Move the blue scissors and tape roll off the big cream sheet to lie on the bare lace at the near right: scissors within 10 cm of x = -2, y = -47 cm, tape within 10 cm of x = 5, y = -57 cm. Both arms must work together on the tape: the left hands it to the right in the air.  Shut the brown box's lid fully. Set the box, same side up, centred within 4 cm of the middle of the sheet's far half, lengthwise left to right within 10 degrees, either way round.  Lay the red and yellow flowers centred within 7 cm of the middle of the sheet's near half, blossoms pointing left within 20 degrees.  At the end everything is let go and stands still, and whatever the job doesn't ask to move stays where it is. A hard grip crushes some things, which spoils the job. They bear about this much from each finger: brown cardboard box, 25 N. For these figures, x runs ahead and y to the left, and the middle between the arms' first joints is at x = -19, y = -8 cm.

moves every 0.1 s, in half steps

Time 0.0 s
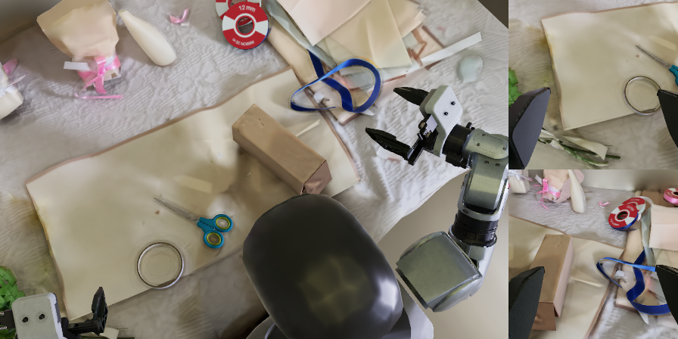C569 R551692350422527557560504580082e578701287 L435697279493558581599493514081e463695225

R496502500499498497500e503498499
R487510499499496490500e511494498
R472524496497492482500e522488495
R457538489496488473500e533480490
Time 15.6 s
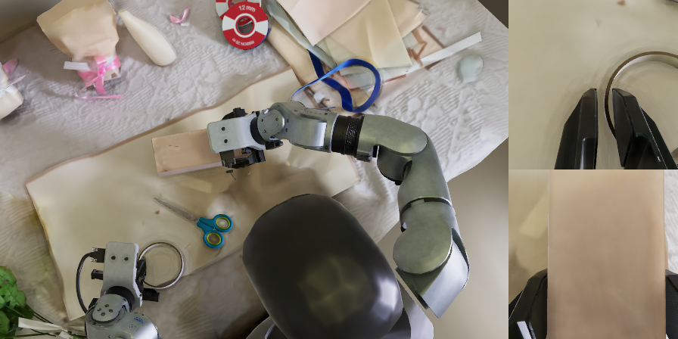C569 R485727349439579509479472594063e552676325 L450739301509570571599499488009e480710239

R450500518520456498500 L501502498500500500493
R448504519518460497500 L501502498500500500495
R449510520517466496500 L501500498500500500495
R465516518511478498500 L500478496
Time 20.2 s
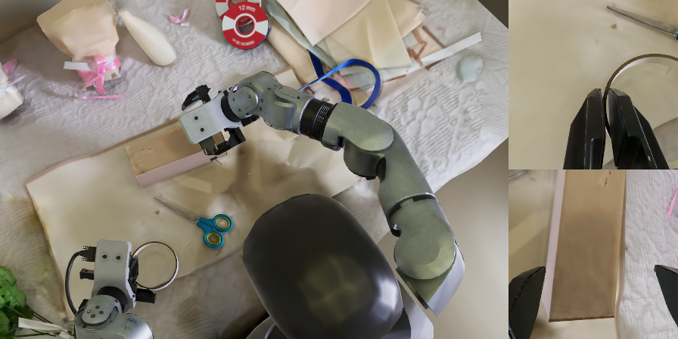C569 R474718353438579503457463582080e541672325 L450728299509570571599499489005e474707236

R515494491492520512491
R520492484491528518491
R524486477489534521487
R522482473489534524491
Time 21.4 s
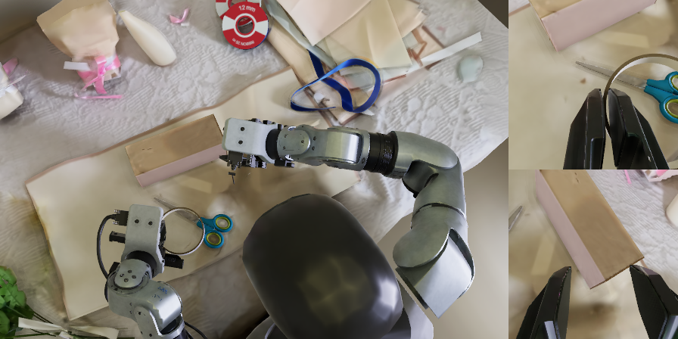C569 R487714345425559530518474595041e565682321 L462723314511564576599503484005e476709246

R512486493497516512500 L539486544505504503496
R512486493497516512492 L539486544504504505496
R515488491496520514492 L541482550506504506496
R520490487493524515494 L552478564508506505496
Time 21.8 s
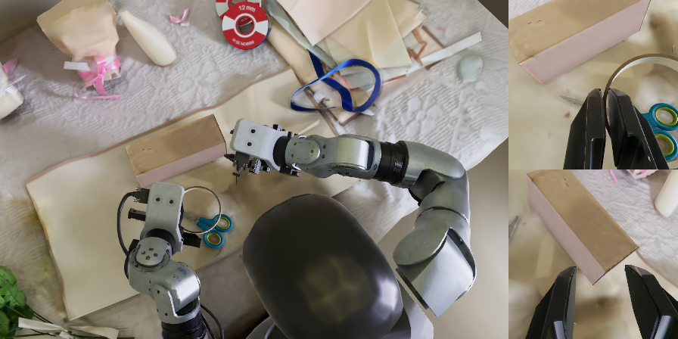C569 R490712344425555536528477593035e567685318 L468720321511562578598506482005e478709253

R514490490495518511500 L538488545505504503496
R513490491496516510492 L534490540505504503496
R513492491496514510493 L532490539505504503496
R514496490496514510500 L534486543507504504496
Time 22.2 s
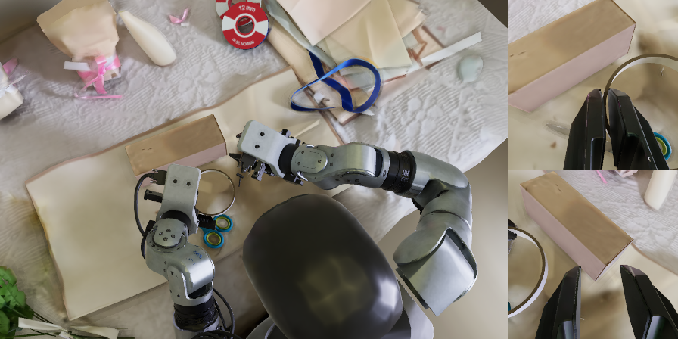C569 R492710343426552543539482590027e569688316 L474718329512560579598507480005e481709258

R510496492497512508500 L528488537506504506496
R509496494497510508500 L524488529504504505496
R507498493497508505500 L518488523505504503496
R507500493498506503500 L518490521
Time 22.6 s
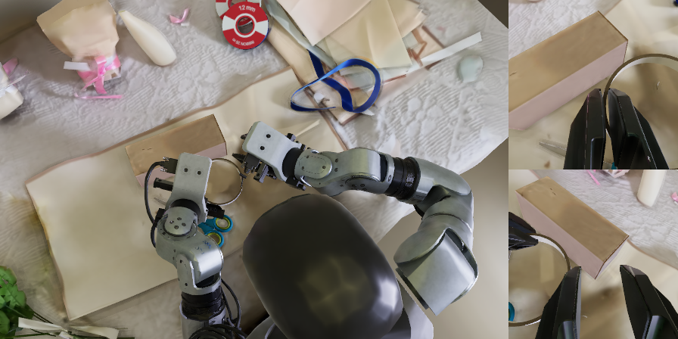C569 R494709342427549547546485587027e570690313 L478717334511558580597510479005e483708262

R504500493498506503500 L516490520
R506502494498506503500 L517488518
R506502494498504503500 L515490517
R506502494498504503500 L514490516503502502496
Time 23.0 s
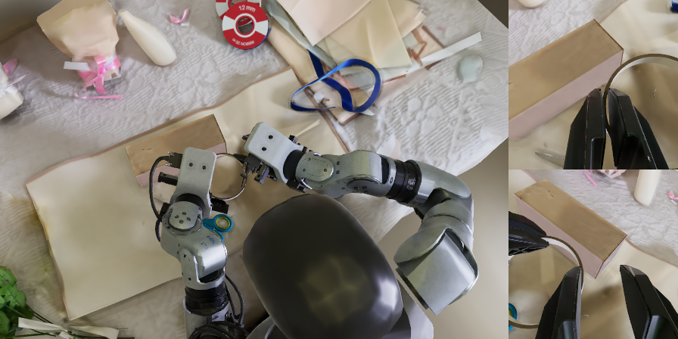C569 R494709341427548549549486586027e571690313 L480716336512558581597510479004e484708264

R504502493 L514492516
R503502495 L512490515e517498511
R503502495 L511490512e515498510
R502502497 L508490510
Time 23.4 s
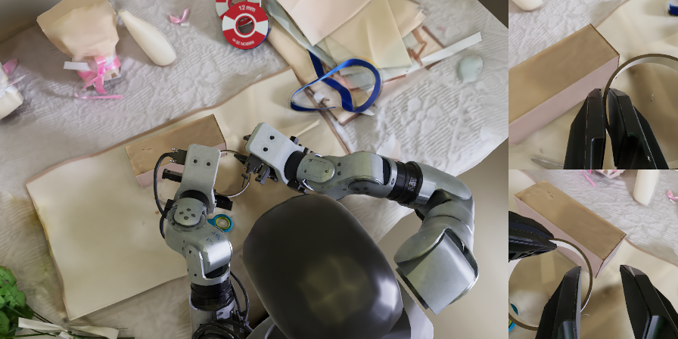C569 R495709341427548549550487586027e571691312 L481716337511558581597511479004e486707265

R502504497 L503492507
R502502497 L506492506
L507490507
L507490507
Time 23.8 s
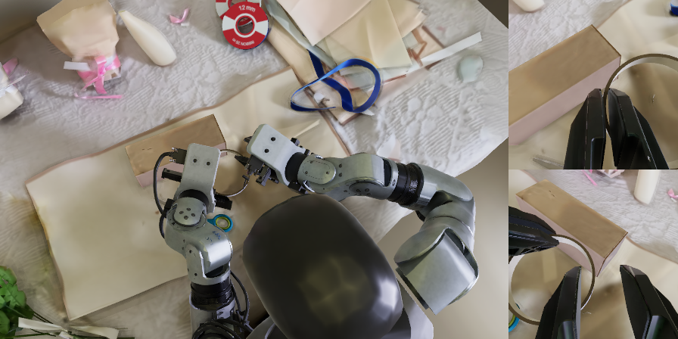C569 R495709341427548549550488586027e571691312 L481715337511557581597511479004e486707265

L506494506
L503498502
hold
hold
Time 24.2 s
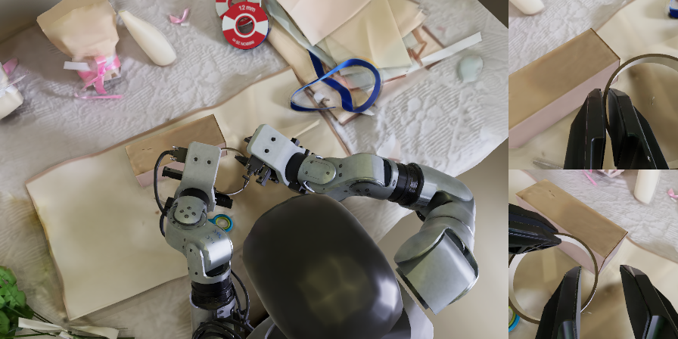C569 R495709341427548549550488586027e571691312 L481715338511557581597511478004e486707265

hold
R491512504501502498500
R483522508500500496500
R480530513502500494500
R483528515
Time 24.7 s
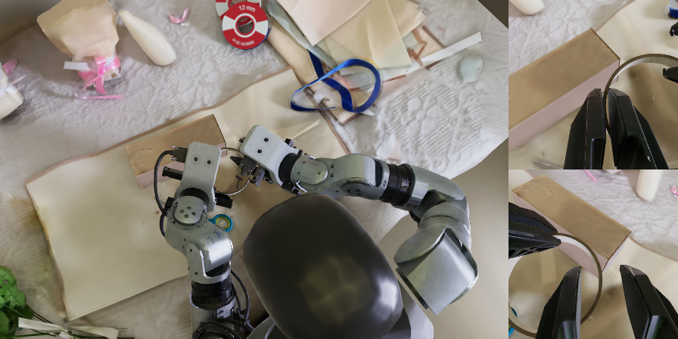C569 R493712342428549549550487586027e569692312 L481715338511557581597511478004e486707265

R485524512
R488516511
R493508507503500499472
R495502504503500499472
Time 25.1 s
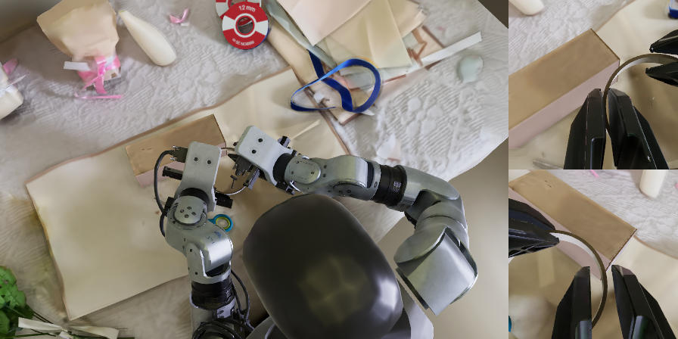C569 R491715343428549549550487586011e567693312 L481715338512557581597511478004e486707265

R498500503503498499485
R500500504503500499492
R501500503503500499493
R501500503501500498493
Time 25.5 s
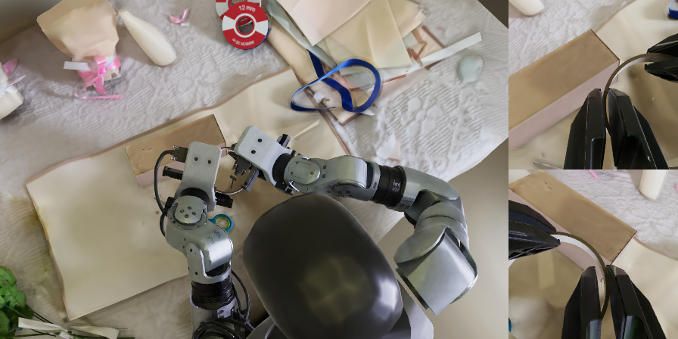C569 R491715343428549549550487586007e567693312 L481715338512557582597511478004e486707265

L500500500500500500514
L500500500500500500514
L498500499502500501511
hold
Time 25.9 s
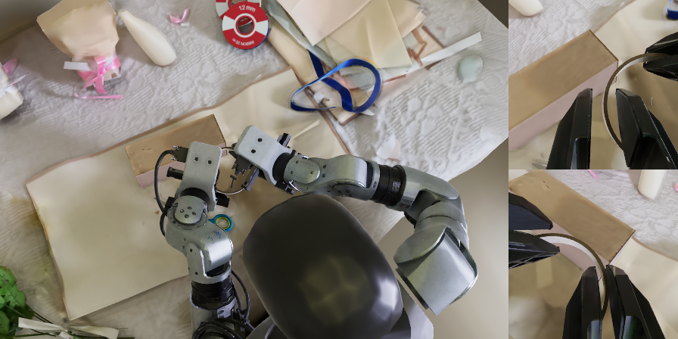C569 R491715343429549550550486585006e567693312 L481715338512557582597511478017e486707265

hold
hold
hold
R508502503 L498490489
R516504505 L497480482
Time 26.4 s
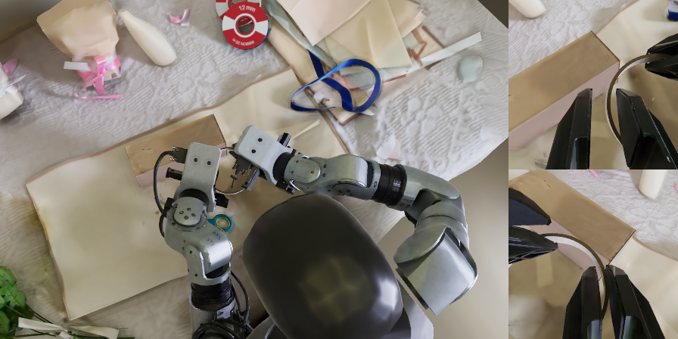C569 R491715343428550549549486586006e567693312 L481714338512556582597512478017e486707265

R520502506 L495474478
R511498505 L499480487
R508496503 L496486488498500499540
R508496503 L493492488498500499540
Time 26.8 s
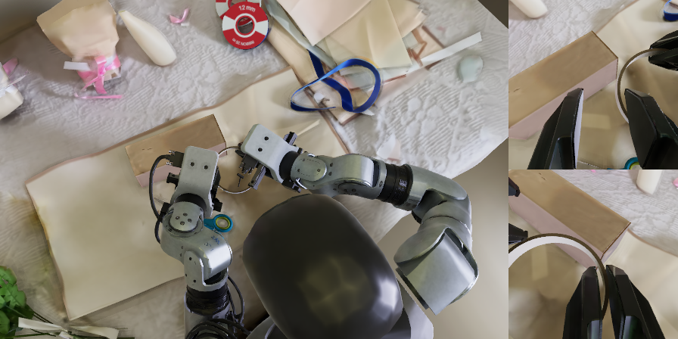C569 R494716344429550549549487586006e570692312 L480711334512556582597511478031e483707265

R510498504 L490490486500500500540e500500500
R508498503 L492492490500500500522e507502500
R507498504 L489492491500498500509
R508498503 L488494490
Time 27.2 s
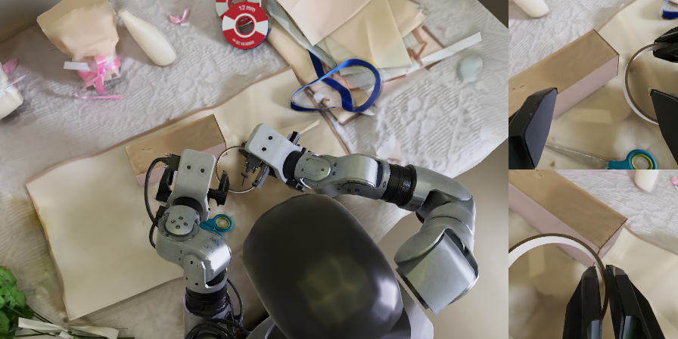C569 R495717344429550549550487586006e571691311 L479710332513557582597512477071e483707265

R507498504 L490492489
R507498504 L491494492
R505496503 L493498496
R503496502 L497498498
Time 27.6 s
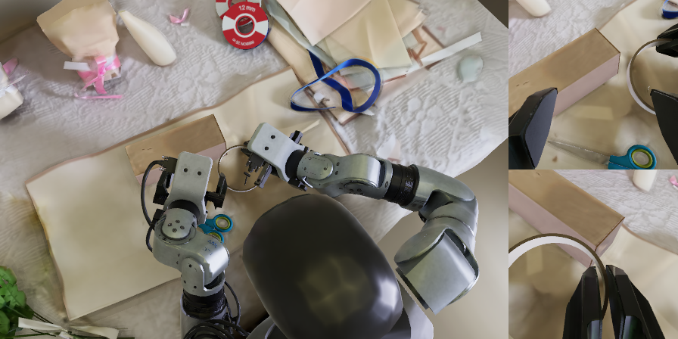C569 R496717345429550549550487586006e572691311 L478709331513556582597511477071e482707264

hold
hold
hold
hold
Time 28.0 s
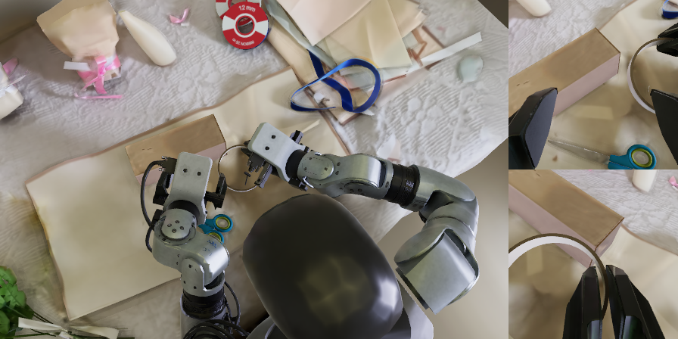C569 R496716345428550549550487586006e573691311 L478709331512556582597511477071e482707264

hold
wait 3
R522504507500508500494
R543508511499514502494
R566508519497522501494
